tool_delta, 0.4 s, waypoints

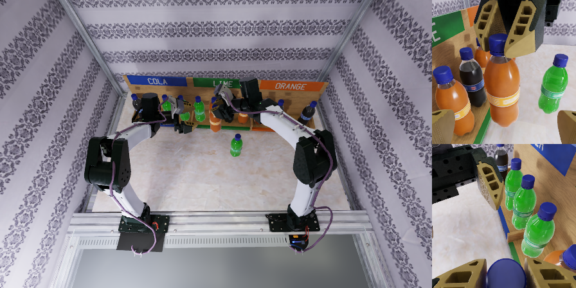R -16 626 530, -86 43 29, 32 0 95, 28. L -102 649 505, 97 16 19, 19 2 -98, 80. Camera 848, -1 87 49, 100 1 0

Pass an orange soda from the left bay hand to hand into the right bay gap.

R485522428486505503472 L498499538532489479499
